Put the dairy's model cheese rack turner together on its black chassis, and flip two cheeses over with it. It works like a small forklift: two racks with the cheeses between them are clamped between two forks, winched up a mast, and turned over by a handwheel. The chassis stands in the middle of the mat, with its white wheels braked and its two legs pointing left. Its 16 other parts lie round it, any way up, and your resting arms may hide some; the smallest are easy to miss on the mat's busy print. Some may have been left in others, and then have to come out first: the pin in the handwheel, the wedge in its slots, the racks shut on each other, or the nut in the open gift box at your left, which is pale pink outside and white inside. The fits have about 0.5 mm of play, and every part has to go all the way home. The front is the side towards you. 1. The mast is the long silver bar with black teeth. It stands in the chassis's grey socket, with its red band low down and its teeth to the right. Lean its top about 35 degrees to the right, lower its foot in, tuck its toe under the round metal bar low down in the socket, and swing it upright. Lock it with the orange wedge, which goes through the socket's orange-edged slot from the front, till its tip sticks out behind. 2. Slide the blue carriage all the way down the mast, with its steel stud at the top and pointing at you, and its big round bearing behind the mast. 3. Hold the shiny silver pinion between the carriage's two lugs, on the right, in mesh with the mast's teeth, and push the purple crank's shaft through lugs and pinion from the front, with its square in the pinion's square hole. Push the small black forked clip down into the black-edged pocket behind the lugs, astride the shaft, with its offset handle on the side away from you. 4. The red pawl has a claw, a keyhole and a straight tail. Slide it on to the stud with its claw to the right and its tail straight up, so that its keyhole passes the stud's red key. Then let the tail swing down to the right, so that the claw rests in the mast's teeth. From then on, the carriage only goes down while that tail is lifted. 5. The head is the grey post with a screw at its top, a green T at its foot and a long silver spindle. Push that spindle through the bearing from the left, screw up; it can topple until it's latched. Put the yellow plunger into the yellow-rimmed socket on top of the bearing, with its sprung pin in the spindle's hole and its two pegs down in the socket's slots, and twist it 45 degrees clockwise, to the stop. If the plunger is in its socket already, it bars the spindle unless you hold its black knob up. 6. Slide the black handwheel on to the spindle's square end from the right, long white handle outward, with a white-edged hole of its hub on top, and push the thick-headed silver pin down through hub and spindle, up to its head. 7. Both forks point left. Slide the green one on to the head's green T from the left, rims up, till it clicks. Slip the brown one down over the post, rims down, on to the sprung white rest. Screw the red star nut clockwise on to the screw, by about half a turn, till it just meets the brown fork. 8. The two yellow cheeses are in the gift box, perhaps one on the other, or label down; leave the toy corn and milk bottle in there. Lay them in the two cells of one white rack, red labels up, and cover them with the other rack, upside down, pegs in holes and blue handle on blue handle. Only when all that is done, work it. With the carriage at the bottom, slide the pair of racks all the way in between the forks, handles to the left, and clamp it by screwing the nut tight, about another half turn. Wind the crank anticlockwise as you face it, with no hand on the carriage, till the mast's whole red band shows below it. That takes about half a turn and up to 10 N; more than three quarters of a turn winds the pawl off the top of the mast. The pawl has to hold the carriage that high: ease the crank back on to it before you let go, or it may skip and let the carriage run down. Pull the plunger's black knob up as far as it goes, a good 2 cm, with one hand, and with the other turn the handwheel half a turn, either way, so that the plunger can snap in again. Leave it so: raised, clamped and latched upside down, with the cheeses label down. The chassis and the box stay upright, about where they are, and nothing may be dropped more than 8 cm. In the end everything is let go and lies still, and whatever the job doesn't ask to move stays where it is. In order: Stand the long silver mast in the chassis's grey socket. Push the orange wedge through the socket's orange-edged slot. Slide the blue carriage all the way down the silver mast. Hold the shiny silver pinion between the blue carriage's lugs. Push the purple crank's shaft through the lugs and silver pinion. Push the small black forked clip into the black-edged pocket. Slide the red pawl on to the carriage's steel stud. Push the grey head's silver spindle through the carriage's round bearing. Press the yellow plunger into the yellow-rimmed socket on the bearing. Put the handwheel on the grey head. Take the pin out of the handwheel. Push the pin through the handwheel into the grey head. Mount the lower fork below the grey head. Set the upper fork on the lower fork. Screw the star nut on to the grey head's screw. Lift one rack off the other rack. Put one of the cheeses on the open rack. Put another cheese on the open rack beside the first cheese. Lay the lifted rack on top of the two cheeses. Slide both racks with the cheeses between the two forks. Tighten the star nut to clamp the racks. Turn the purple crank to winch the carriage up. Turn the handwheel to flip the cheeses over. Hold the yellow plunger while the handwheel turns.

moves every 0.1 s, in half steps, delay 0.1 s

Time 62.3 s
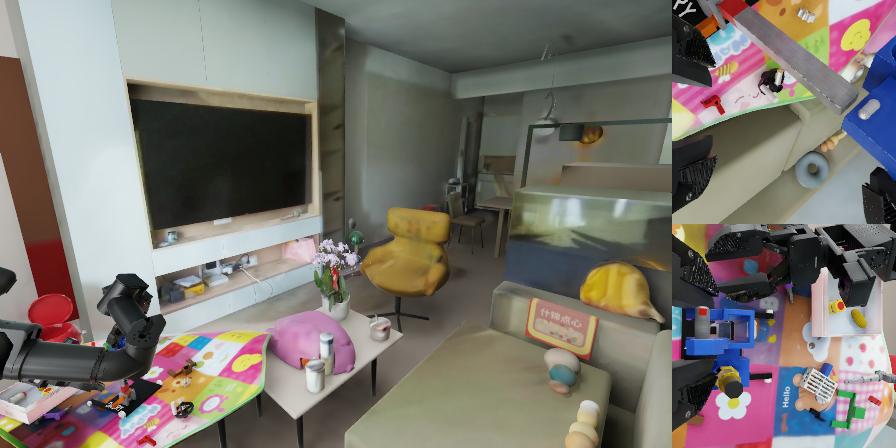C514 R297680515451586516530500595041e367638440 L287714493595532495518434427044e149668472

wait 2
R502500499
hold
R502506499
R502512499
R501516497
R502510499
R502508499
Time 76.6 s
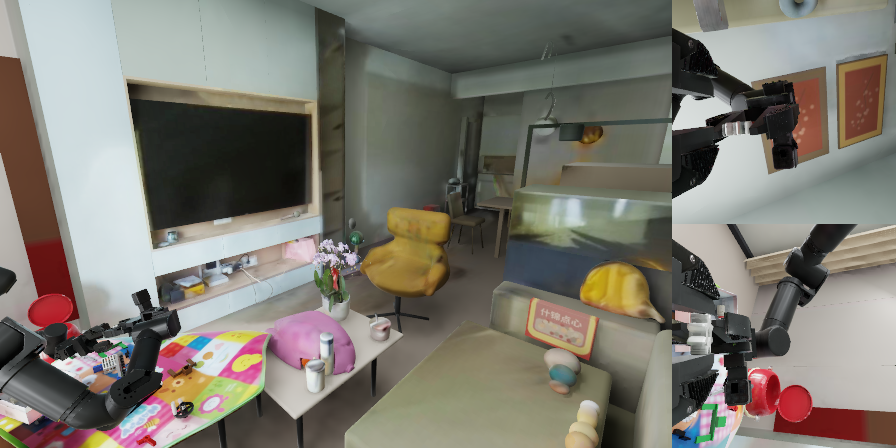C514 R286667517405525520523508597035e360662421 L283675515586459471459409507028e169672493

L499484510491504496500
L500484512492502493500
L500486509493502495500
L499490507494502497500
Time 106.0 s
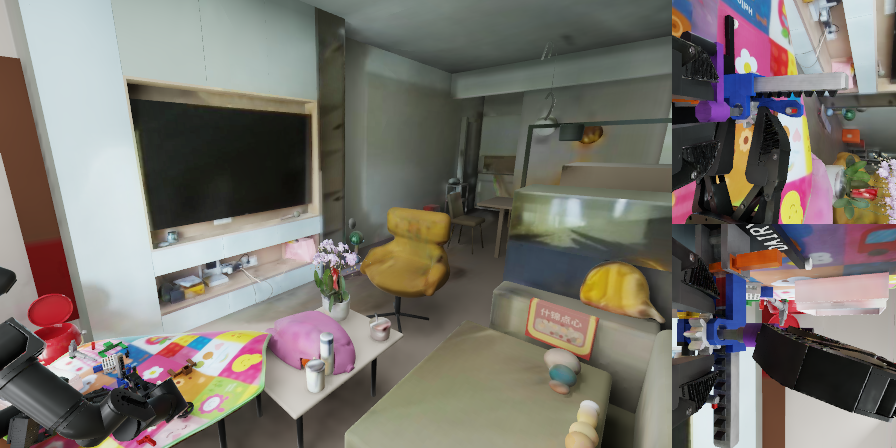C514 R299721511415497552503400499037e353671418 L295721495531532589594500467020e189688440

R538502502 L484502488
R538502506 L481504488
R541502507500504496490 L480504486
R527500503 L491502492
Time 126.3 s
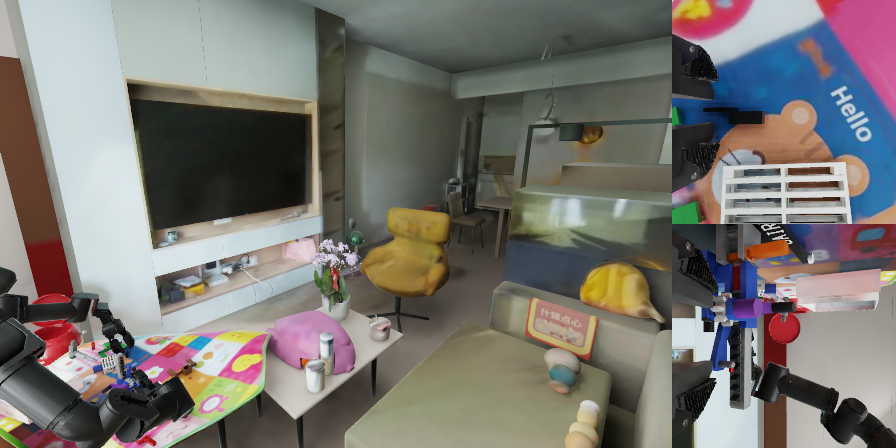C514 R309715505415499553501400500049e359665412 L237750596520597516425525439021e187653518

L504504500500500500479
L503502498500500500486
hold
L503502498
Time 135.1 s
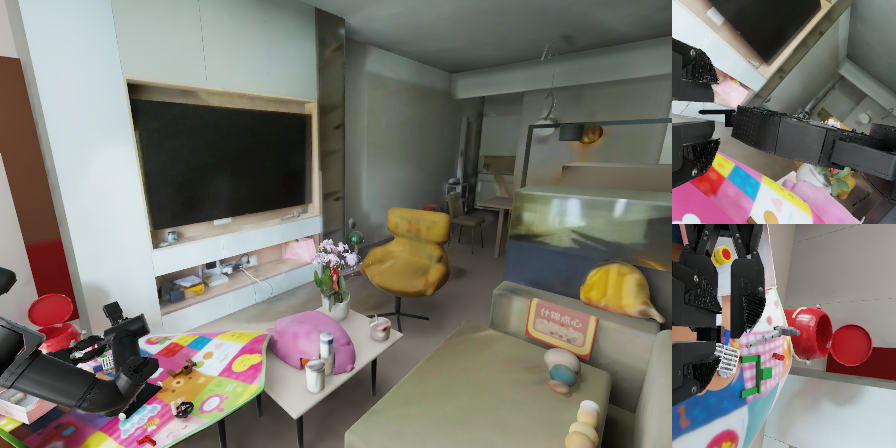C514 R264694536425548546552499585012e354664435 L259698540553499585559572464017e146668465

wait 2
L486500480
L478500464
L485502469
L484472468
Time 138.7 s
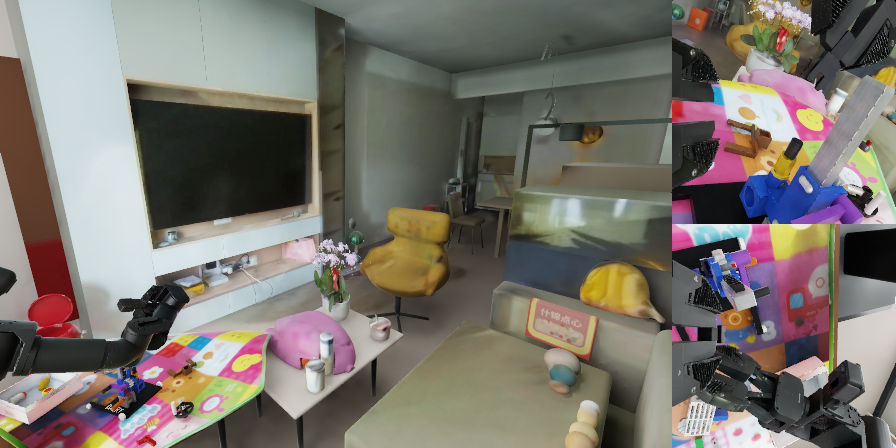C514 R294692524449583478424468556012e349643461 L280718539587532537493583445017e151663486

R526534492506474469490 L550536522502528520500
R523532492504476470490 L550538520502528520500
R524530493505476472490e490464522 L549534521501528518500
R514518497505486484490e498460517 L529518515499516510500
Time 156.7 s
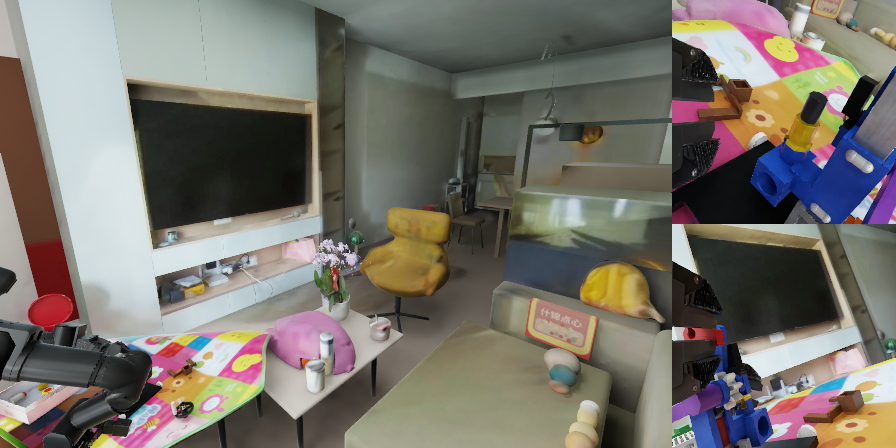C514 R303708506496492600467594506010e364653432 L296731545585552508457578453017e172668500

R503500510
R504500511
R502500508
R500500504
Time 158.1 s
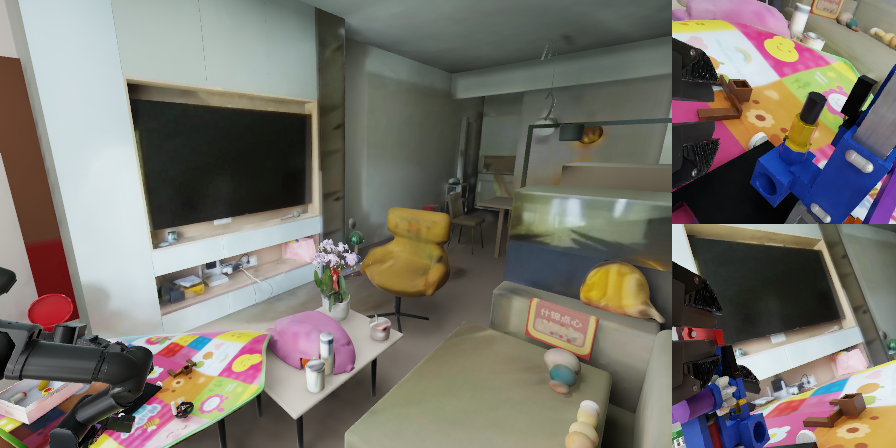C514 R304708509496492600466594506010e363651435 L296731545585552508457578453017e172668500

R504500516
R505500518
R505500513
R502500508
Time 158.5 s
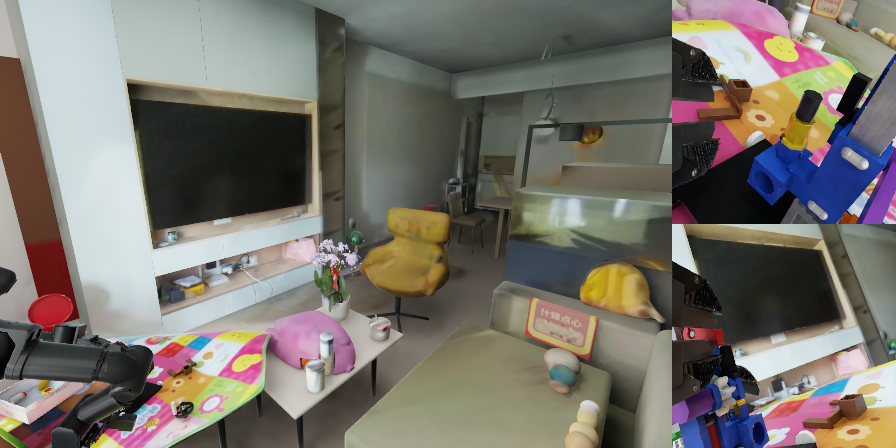C514 R304708510496492600466594506010e363651435 L296731545585552508457578453017e172668500

R502500508
R502500508
R501500506
R501500506
R501500506
R501500506
R501500506
R501500506
R501500506
R501500506
R501500506
R501500506499498498491
R499500507499494498491
R500500504500496504491
R501500502501498511491
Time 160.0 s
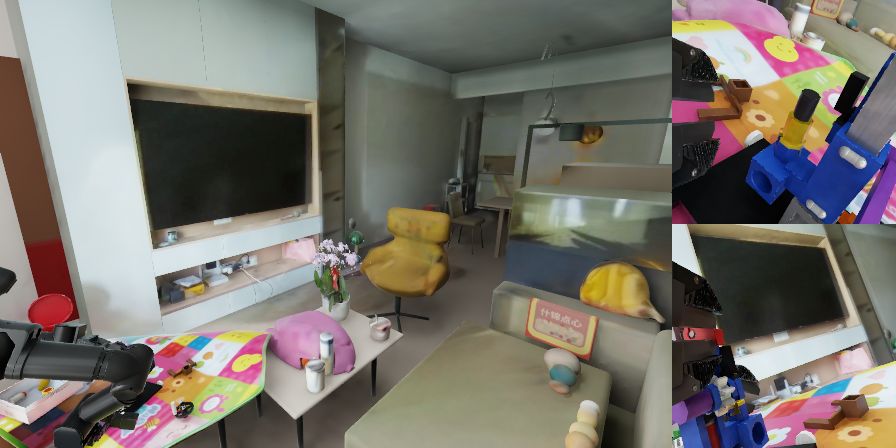C514 R304708511494492600465594505010e364650436 L296731545585552508457578453017e172668500

R501500502503500510491
R501502502501500506491e497498511
R502500503501500502491e496494514
R502500503500500496491
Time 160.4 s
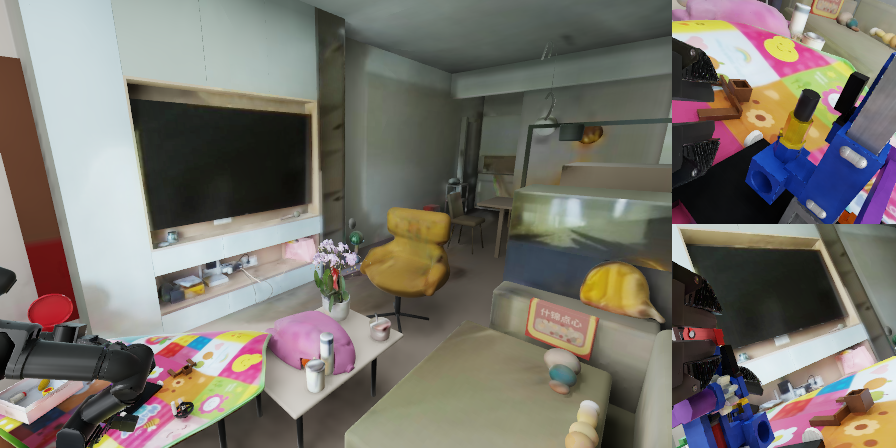C514 R304708511494491599460592506010e364650436 L296731545585552508457578453017e172668500

R501500502499500489491
R501500502498500488491
R499500503495500487491
R498500501495500487491
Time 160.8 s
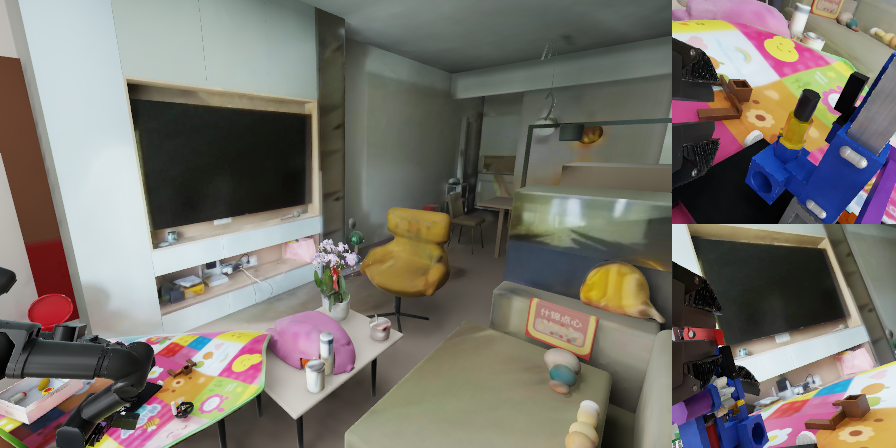C514 R305708511494493600468595505010e364649437 L296731545585552508457578453017e172668500

R498500501497500490491
R498500501498500492491
R498500501499498498491
R497500502500498504491
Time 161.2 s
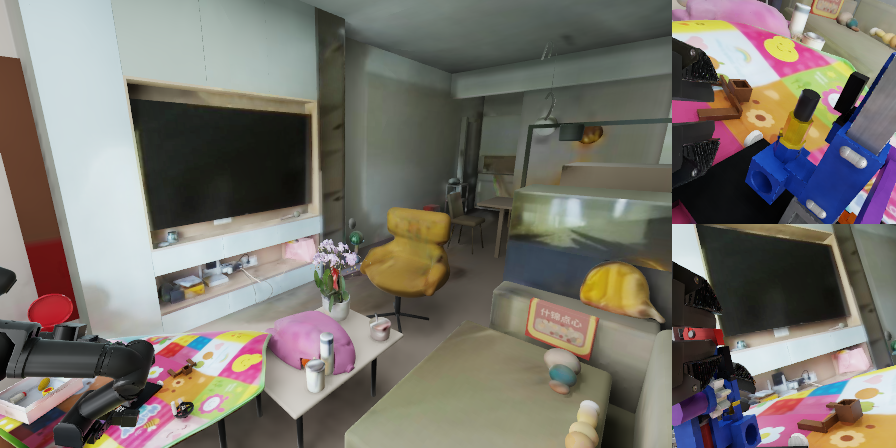C514 R305708511493494600472596504010e364649438 L296731545585552508457578453017e172668500

R498502501500500509491
R498500501502500512491
R500500500501500506491
R500502500
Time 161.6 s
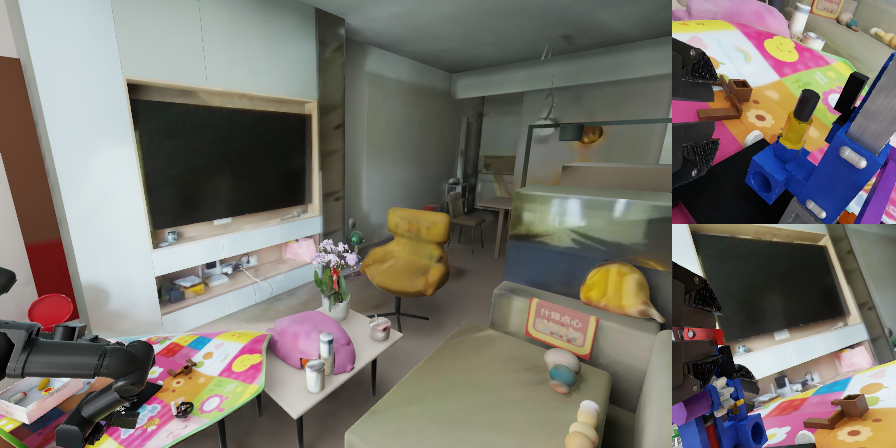C514 R304708511494493600467594505010e364649437 L296731545585552508457578453017e172668500

R500500504
R501500506
R501502506
R501500506
R501500506
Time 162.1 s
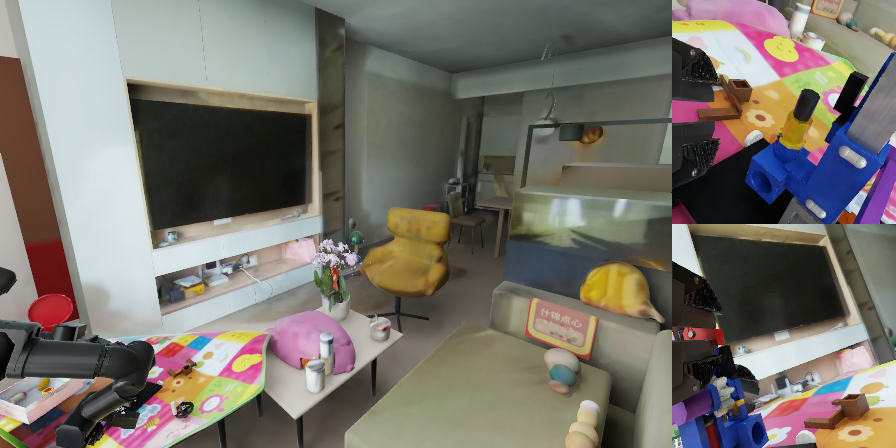C514 R305708511494493600466594505010e364649437 L296731545585552508457578453017e172668500

R501500506
R501500506
R500500504
R500500504
R501500506
R500500504
R500500504
R500500504
R500500504
R500500504
R499500498501504502491
R496500493500508504491
R497500499499506503491
R496496509
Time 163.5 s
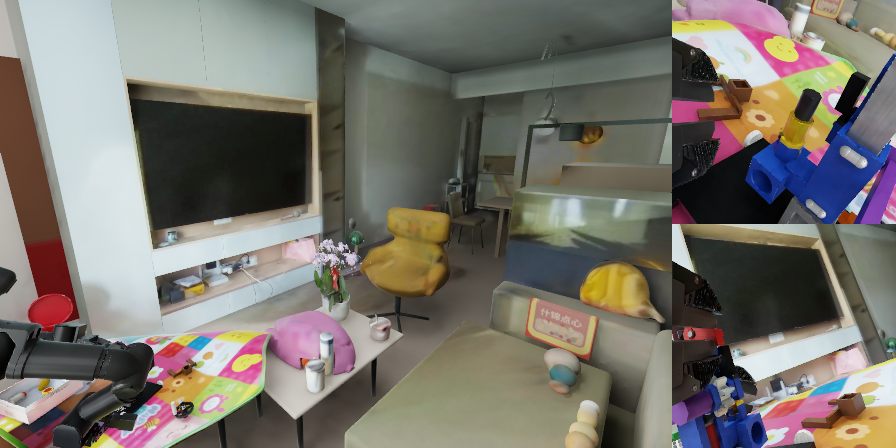C514 R305708511498493600465593506010e363650437 L296731545585552508457578453017e172668500

R498498508502500508491
R499498503504500516491
R502500499503500514491
R504500500503500510491
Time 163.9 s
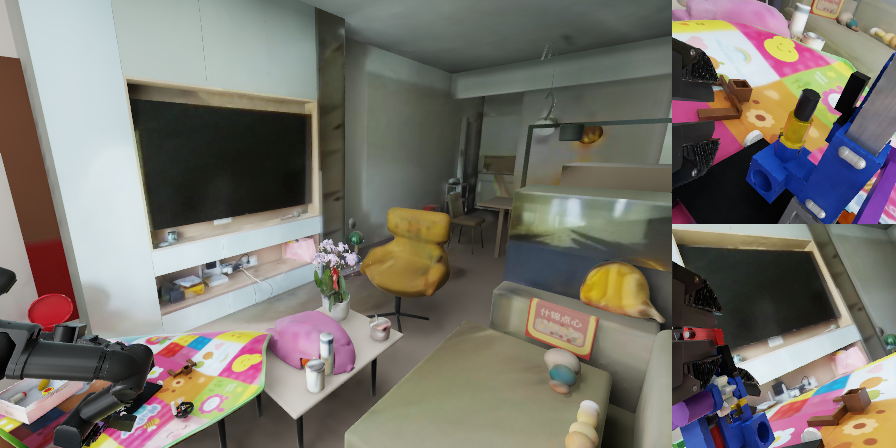C514 R304708512498492600457590507010e363651437 L296731545585552508457578453017e172668500

R504500500503500501491
R504500500501502493491
R502500499498502488491
R497500499496500484491
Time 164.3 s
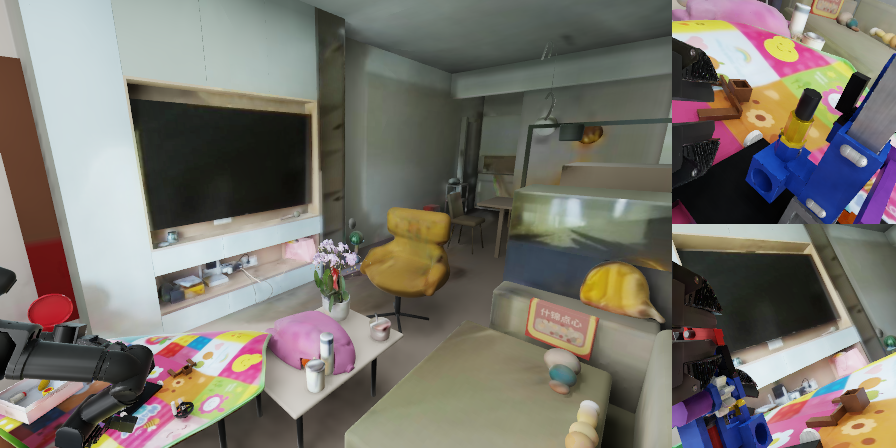C514 R305708512499491600461592508010e363651437 L296731545585552508457578453017e172668500

R496500500494498481491
R495500498494498481491
R495500498497500486491e499502498
R495500498497500490491e500504496
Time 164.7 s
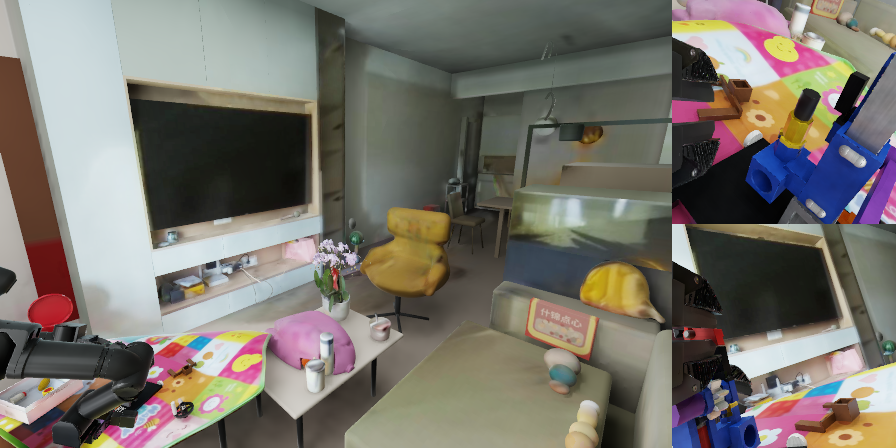C514 R305708512497494600473596505010e363650438 L296731545585552508457578453017e172668500

R496502498497500499491
R496500498498500505491
R496500498502500512491
R497500499504500519491
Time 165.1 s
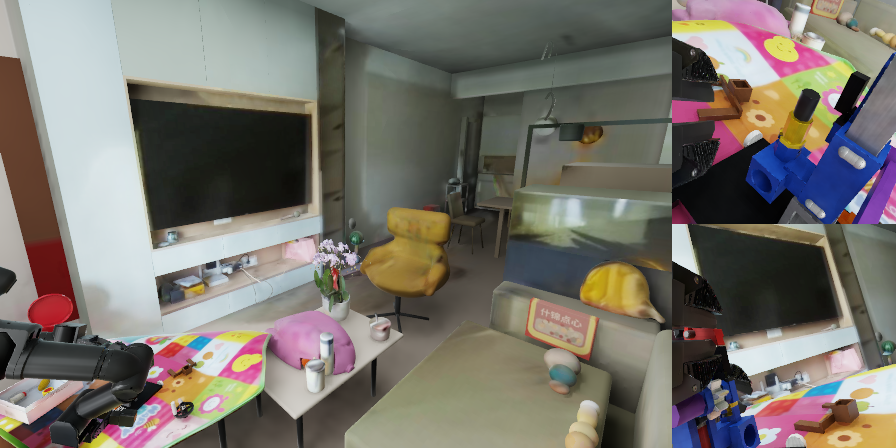C514 R304708512498494600470595505010e363651437 L296731545585552508457578453017e172668500

R500502500502500512491
R502502499
R504502502
R503502505
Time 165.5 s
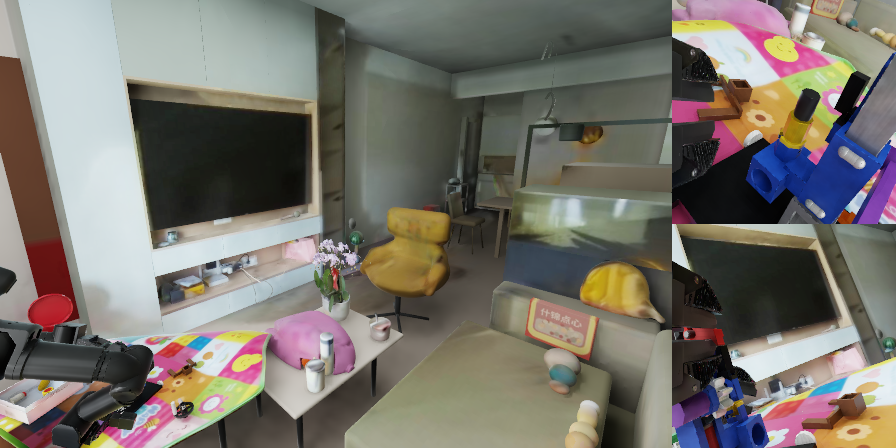C514 R304708512498493600464593506010e363651436 L296731545585552508457578453017e172668500

R503500505
R502500503
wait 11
R499502503501500506491
R498502501502502512491
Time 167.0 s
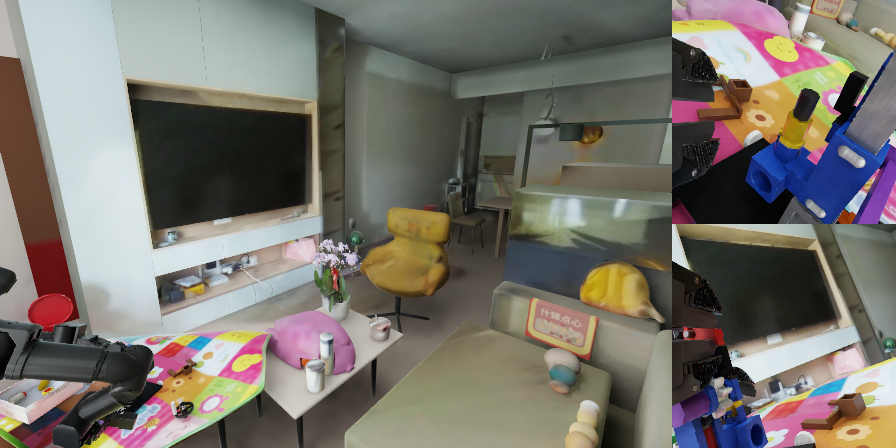C514 R305708512498492600463592507010e363652436 L296731545585552508457578453017e172668500

R498502501500502509491
hold
hold
hold
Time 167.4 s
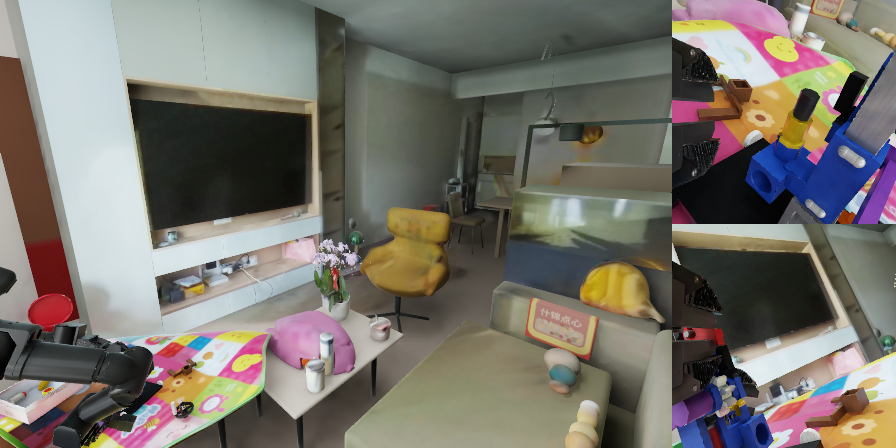C514 R304708512499492600459591507010e363652435 L296731545585552508457578453017e172668500

R500500500500500500514
R500500500500500500507
R500500500500500500505
hold
hold
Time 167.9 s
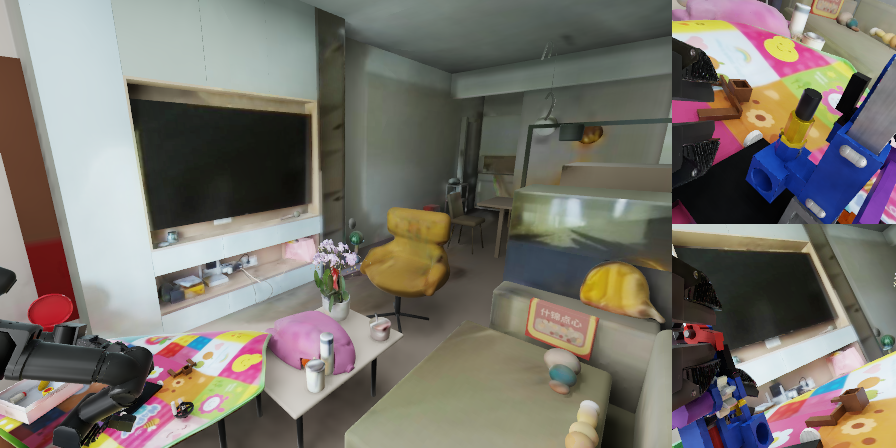C514 R304708512499492600459591507017e363652435 L296731545585552508457578453017e172668500

hold
R500502484
R500502468
R500504472
R501482469
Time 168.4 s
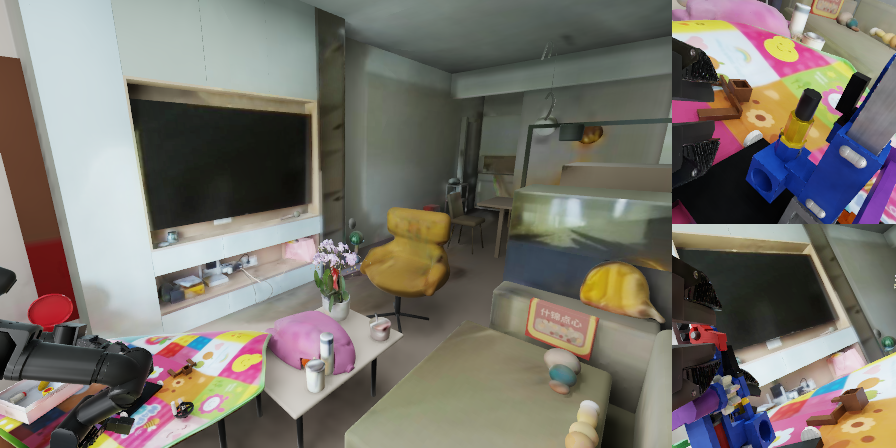C514 R304709509499492600459591507017e363652434 L296731545585552508457578453017e172668500

R501456461
R500468472
R498490492
hold
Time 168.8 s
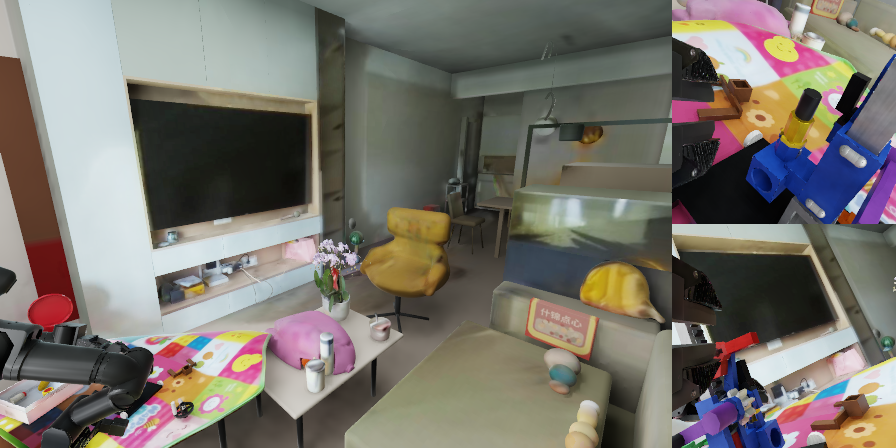C514 R304703504499492600459591507017e365650432 L296731545585552508457578453017e171667500

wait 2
L469480511504506502500
L438460521508512502500
L423464539514518501500
L430478535517524502500
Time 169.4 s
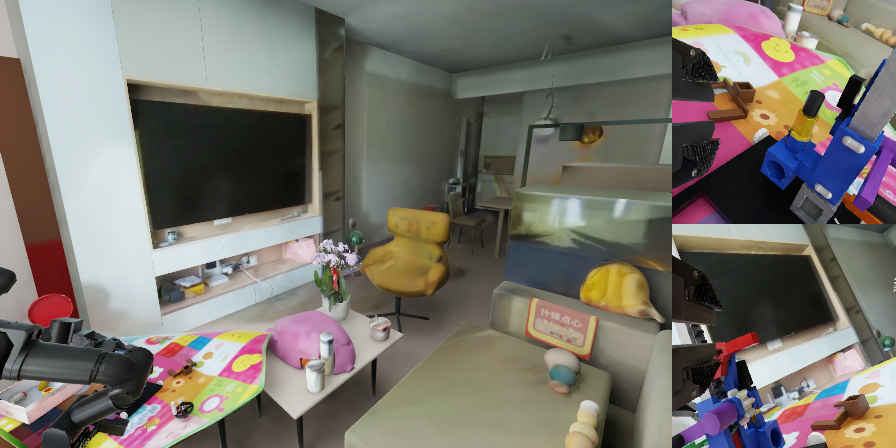C514 R304703504499492600459591507017e365650432 L286726547586552503453580462017e167663502

L454492528514516504500
L454494528515518503500
L442494524517528502500
L452496529514516504500
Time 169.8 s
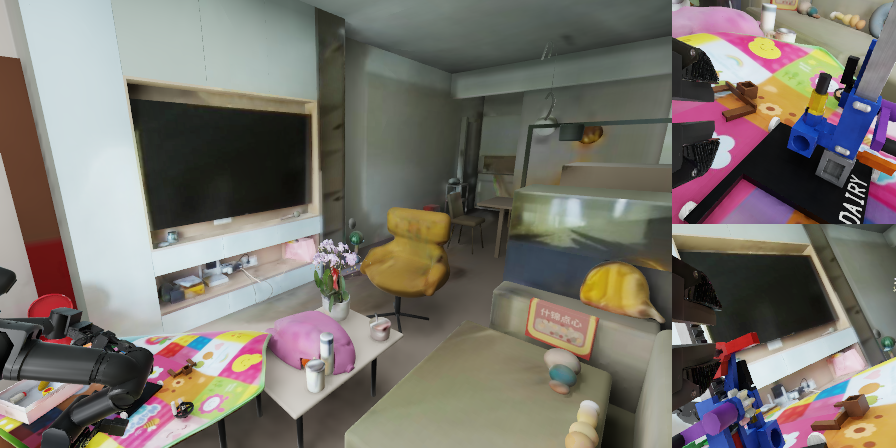C514 R304703504499492600459591507017e365650432 L275725551584553493447582479017e167658507

L456492532515516503500
L445492524520526503500
L455494530514516504500
L457492526513518502500
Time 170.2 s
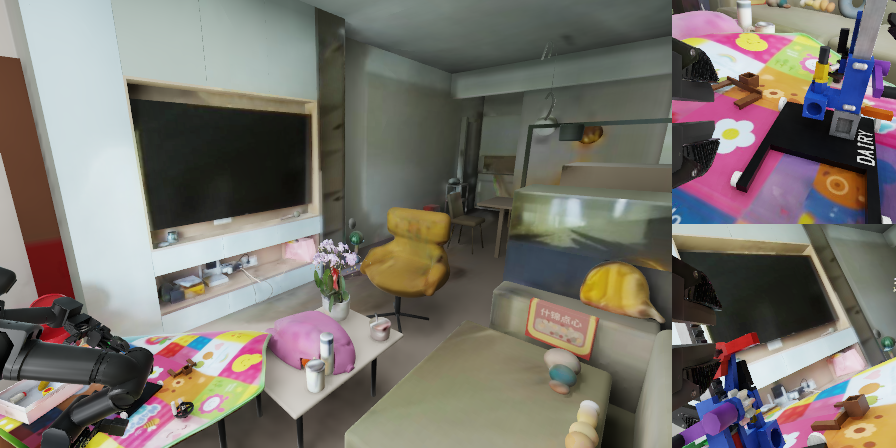C514 R304703504499492600459591507017e365650432 L266723557582556489443582495017e170652512

L447494523518528504500
L457494526514516504500
L460490527515518503500
L444496523521526504500
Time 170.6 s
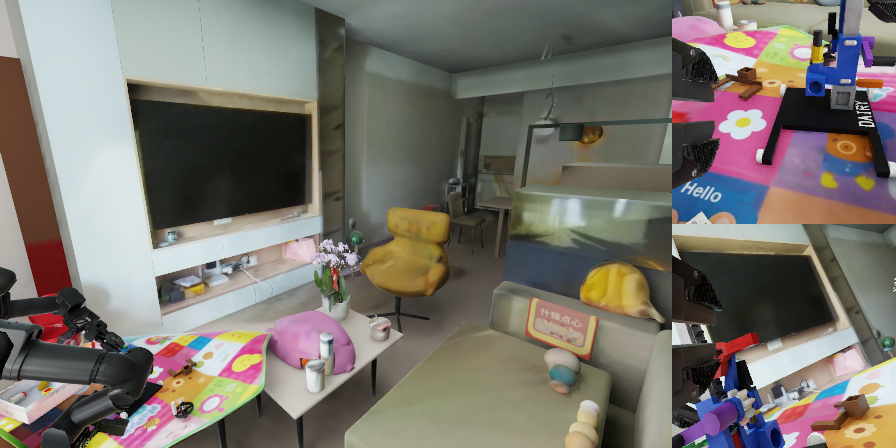C514 R304703504499492600459591507017e365650431 L257723559579558481444582513017e173647517

L459494525516516505500
L457494522515518503500
L440496525521526504500
L456498523515516506500
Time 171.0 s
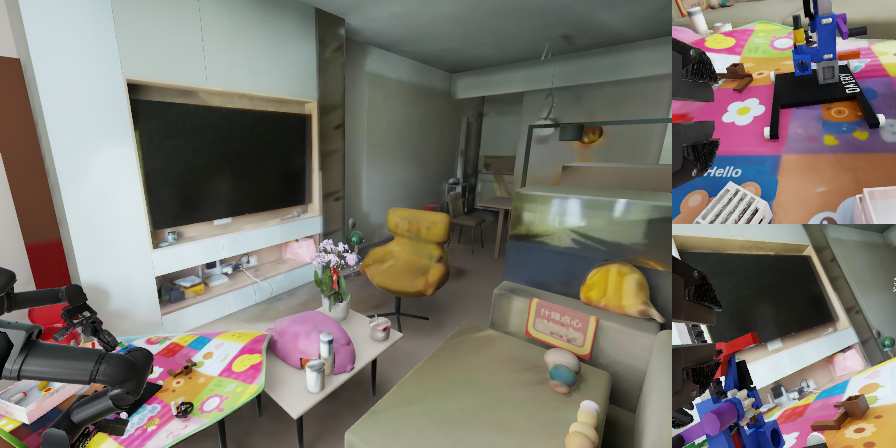C514 R304703504499492600459591507017e365650431 L246722564575562477446577533017e175642520

L456496520515518506500
L442496524521526504500
L456496520516518505500
L454500517515518506521
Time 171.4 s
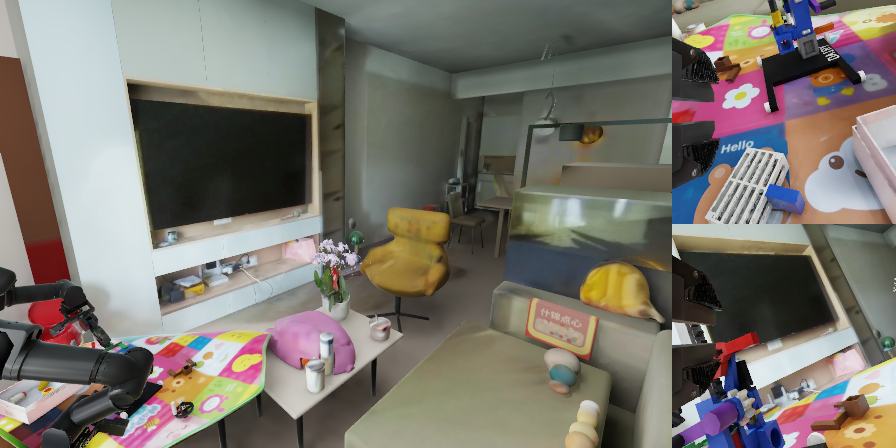C514 R304703504499492600459591507017e365650431 L237721568569567474449571548017e174638521

L445498520521526504521
L428502527526528509516
L429504524526528509507
L431506521525530507500
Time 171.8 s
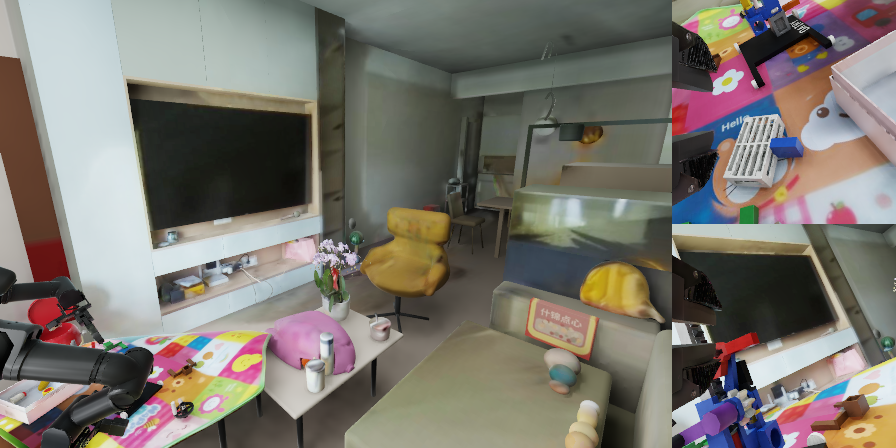C514 R304703504499492600459591507017e365650431 L225722573561574473458560569037e170635521

L430506519525530507500
L430506519526528509500
L431506521526528509500
L431504521526528509500
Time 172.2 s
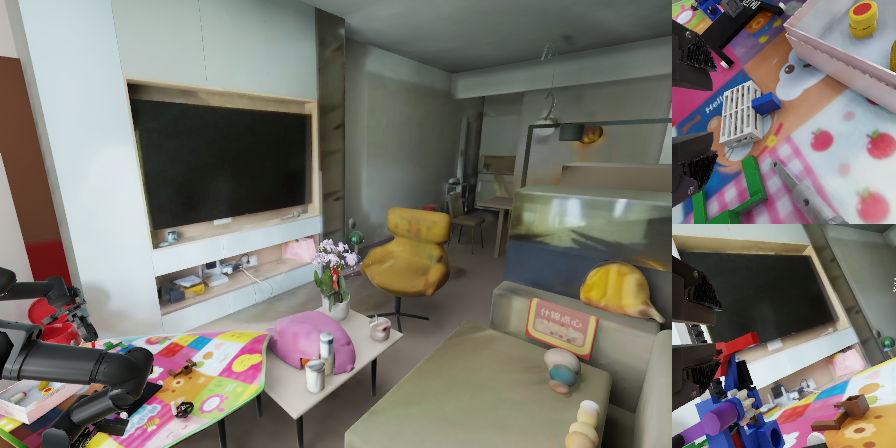C514 R304703504499492600459591507017e365650431 L211723577551582475473543586038e165633519

L430504519524528510500
L430504519524528510500
L430504519524528510500
L428504520524528510500
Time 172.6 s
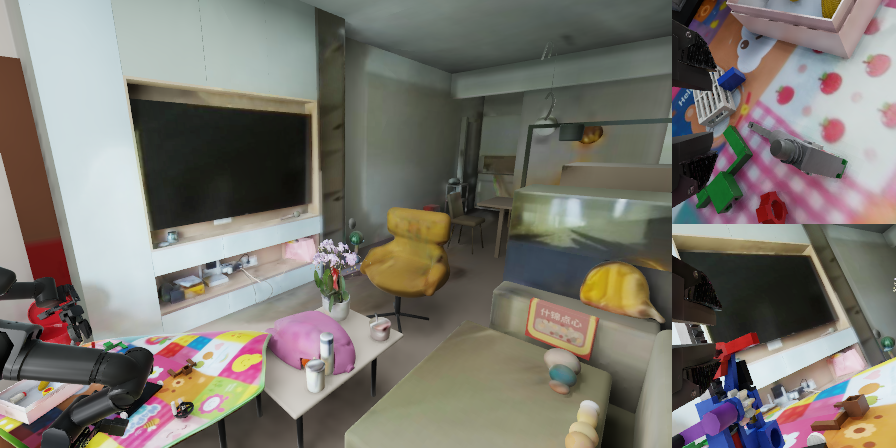C514 R304703504499492600459591507017e365650431 L197724581541589481490525596038e160631516

L431502521522526510500
L455502514514516508500
L463502512512512505500
L463504512515516506500
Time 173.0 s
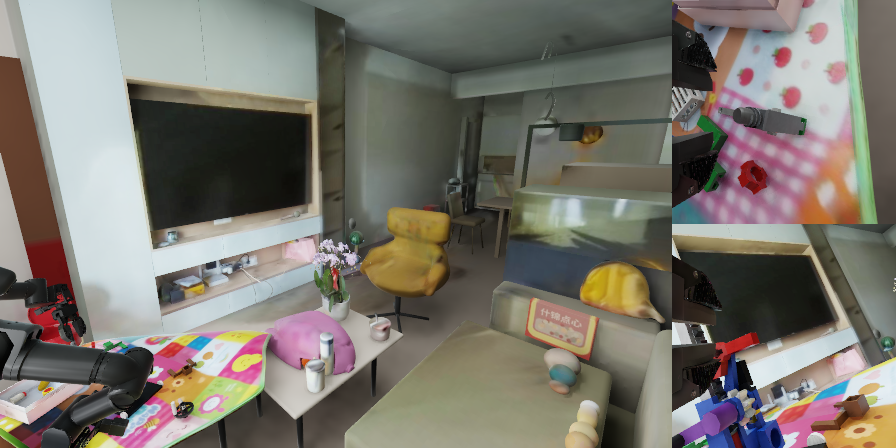C514 R304703504499492600459591507017e365650431 L188725584534593486505513599038e157630514

L455506510513514506500
L471504505509510504500
L480510502506506503500
L486516496504504502500
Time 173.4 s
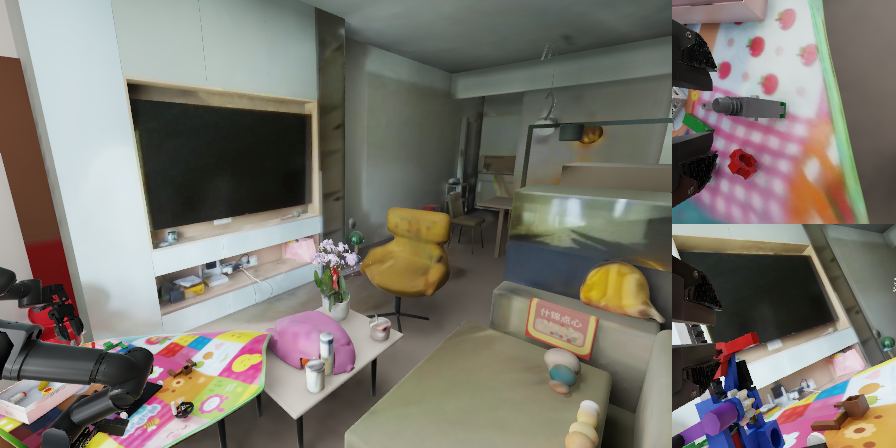C514 R304703504499492600459591507017e365650431 L182726586530595491512506599038e155630513

L490516494504504502500
L489514497504504502500
L491512496
L491512496504504502500
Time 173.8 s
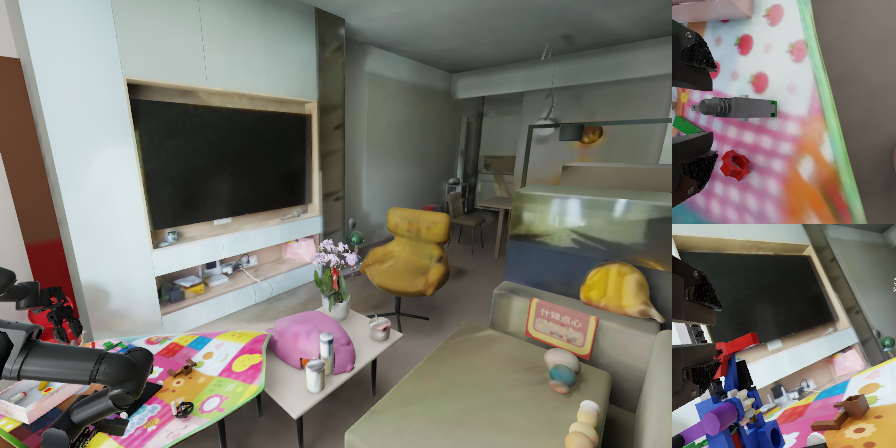C514 R304703504499492600459591507017e365650431 L180728585529595492515504599038e154631512

L494510497
L494510497503504501500
L495508498
L493504499
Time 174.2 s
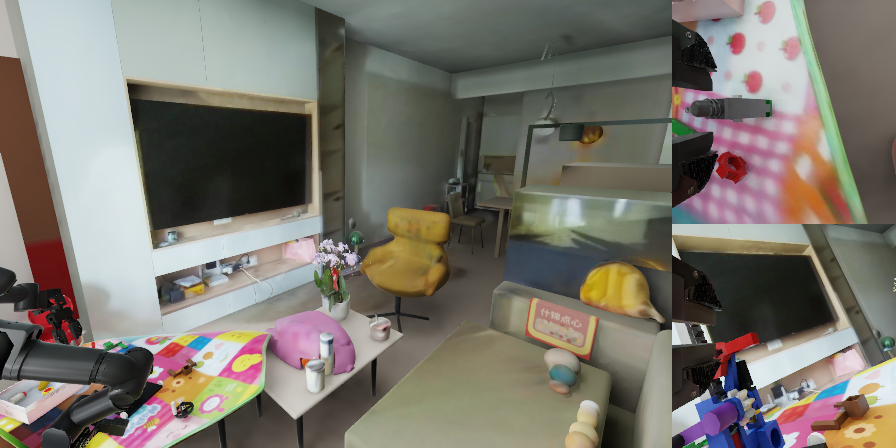C514 R304703504499492600459591507017e365650431 L180730585528596494517501598038e154631512

L496500500
hold
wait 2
L504516495
L509530492498500501500
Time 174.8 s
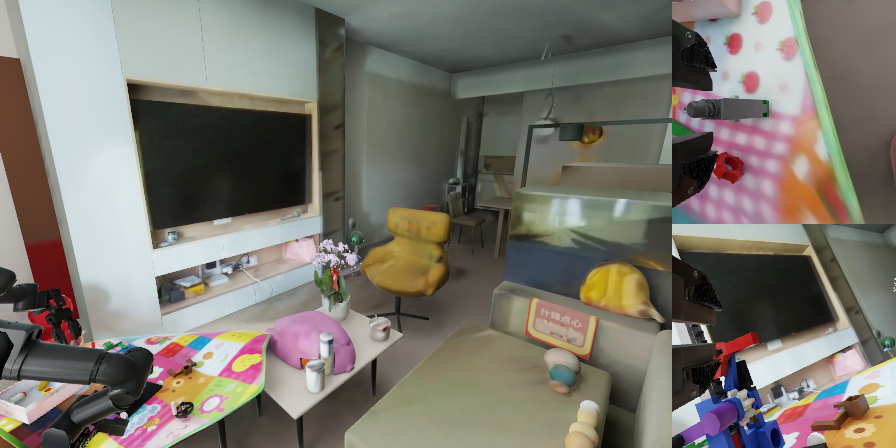C514 R304703504499492600459591507017e365650431 L180731585528596494517501599038e154632512

L511534491
L510530497
L508528498
L510528497
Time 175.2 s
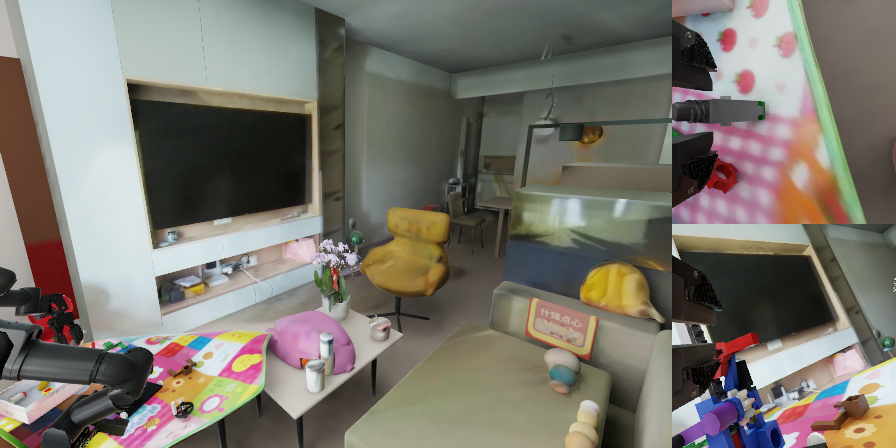C514 R304703504499492600459591507017e365650431 L181737584527596493517502598038e157634513

L505516497499500498462
L502506499500500500462
L498502501500498500472
L500500500500500500479
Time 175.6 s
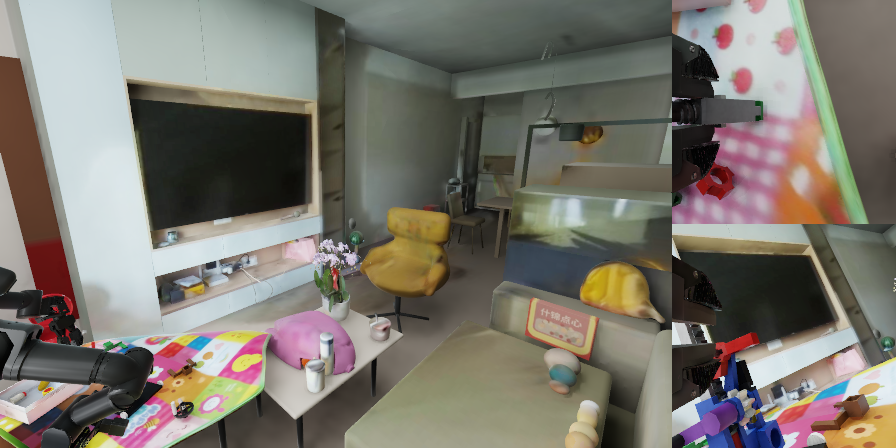C514 R304703504499492600459591507017e365650431 L182739584528596493517502598022e157635513

L500500500500500500479
L500500500500500500479
L500480500
L500460500
L500446504
L501446506
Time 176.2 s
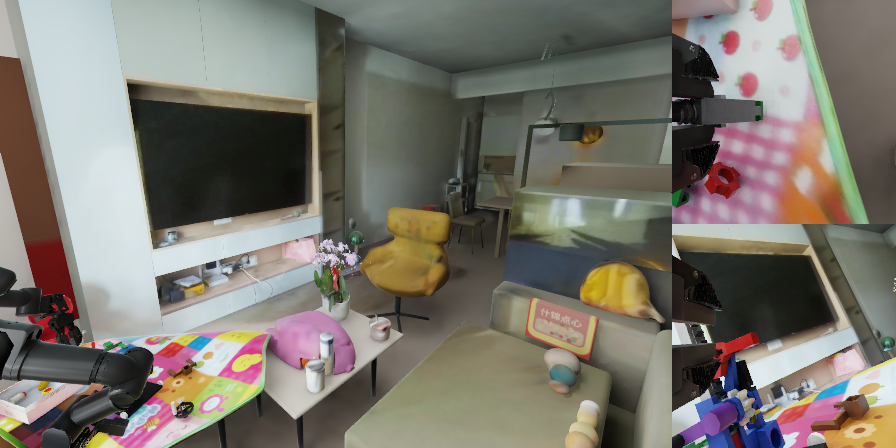C514 R304703504499492600459591507017e365650431 L182734583527596492517503598022e155633512

L503466505
L501484506
L499496503
L499496503
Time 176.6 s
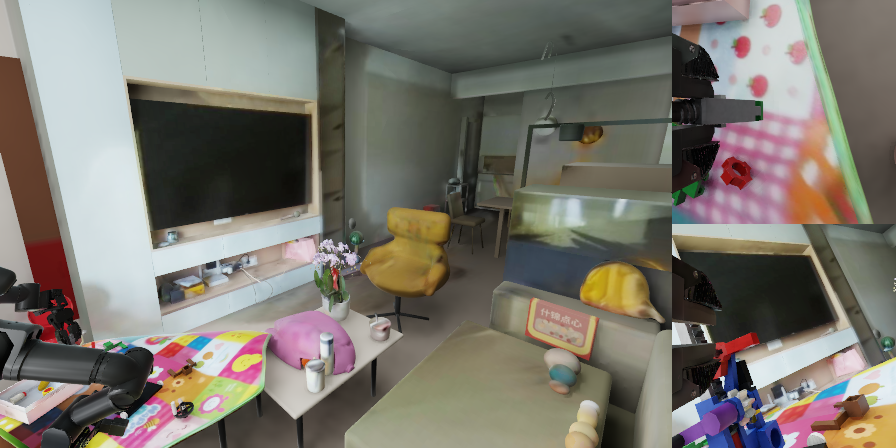C514 R304703504499492600459591507017e365650431 L182730583527596493517503598022e153630512

L501496502
L501496502
L499496503
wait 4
R512484505490504503500 L525492483501490497490
R523470512479508507500 L549484470503482494490
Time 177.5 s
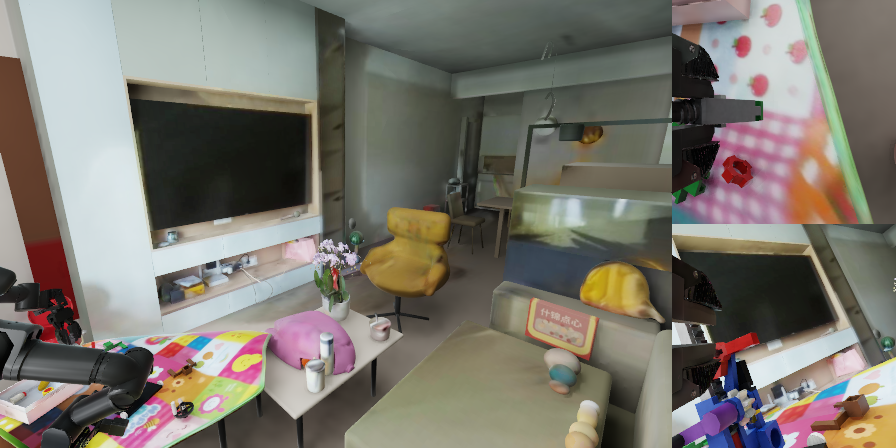C514 R306703504501496600459591504017e367648431 L183729583528596494513502599022e151629510

R522458518481508511500 L560482464505482493490
R513462518484506512500 L560488464506484494490
R513470518483508510500 L562492460507484496490
R512470521484508512500 L568494457505486497490
